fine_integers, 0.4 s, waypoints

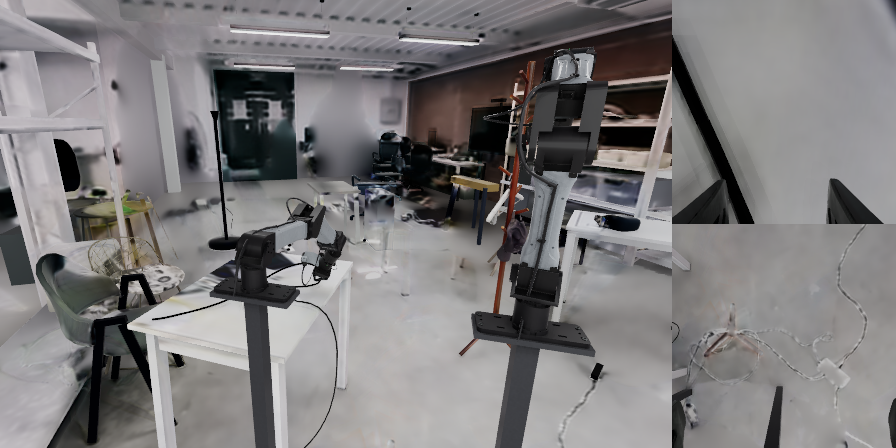R 268 -357 1323, 46 -1 -89, -2 -100 0, 98. L 603 359 798, 40 53 -75, 85 8 51, 48. Camera -707 -110 1425, 92 27 -28, 28 -96 0
26840,-35745,132297,30506,-338,7474,9814,60294,35868,79758,-18012,-22994,-11094,4823

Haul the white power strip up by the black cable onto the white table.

26856,-35754,132322,30500,-346,7494,9820,59852,35296,80455,-18051,-23066,-11025,5368
